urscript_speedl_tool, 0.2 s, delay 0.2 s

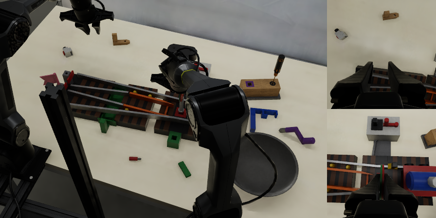R 54 812 732, 12 87 49, 97 0 -24, 6. L -228 774 949, 9 96 25, 99 -7 -7, 28. Camera 960, 0 78 63, 100 0 0

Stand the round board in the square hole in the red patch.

speedl(in_tool([-0.003, 0.000, 0.009, 0.00, 0.00, 0.00]), a=5) # right
rq_move(255) # right
speedl(in_tool([0.000, 0.000, 0.000, 0.00, 0.00, 0.00]), a=5) # left
rq_move(183) # left
